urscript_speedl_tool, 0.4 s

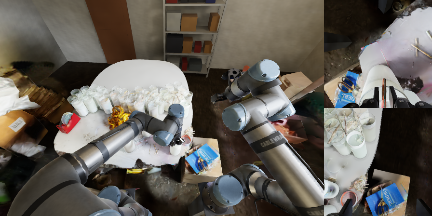R 313 506 509, -4 89 45, 100 0 9, 88. L 55 752 393, 0 100 0, -80 0 60, 18. Camera 925, -2 73 68, 100 2 0

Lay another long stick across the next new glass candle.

speedl(in_tool([0.000, 0.000, 0.000, 0.00, 0.00, 0.00]), a=5) # right
rq_move(0) # right
speedl(in_tool([0.007, 0.019, -0.052, 0.00, 0.00, 0.00]), a=5) # left
rq_move(204) # left
